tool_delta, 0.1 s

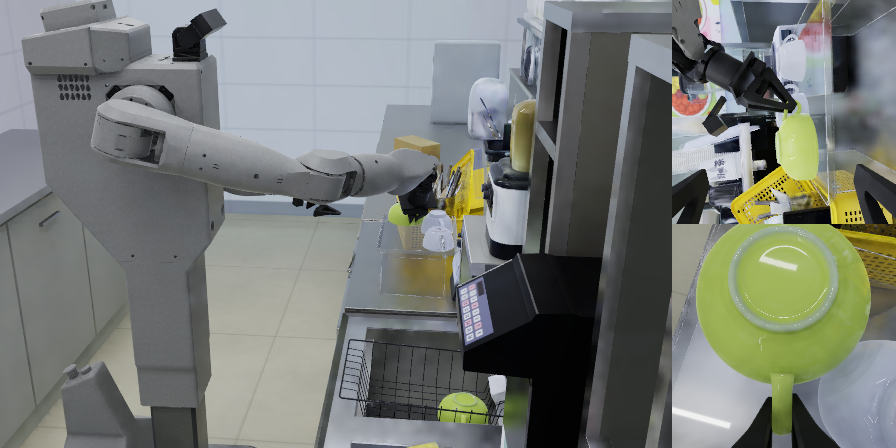R 221 723 2027, -7 84 53, 99 -1 16, 11. L 10 683 2093, 87 14 -48, -12 99 6, 89. Base. Head 0 55. Camera 915, 0 34 94, 100 0 0

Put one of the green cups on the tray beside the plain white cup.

R494496509501500501489 L500500500500500500501 B500500500
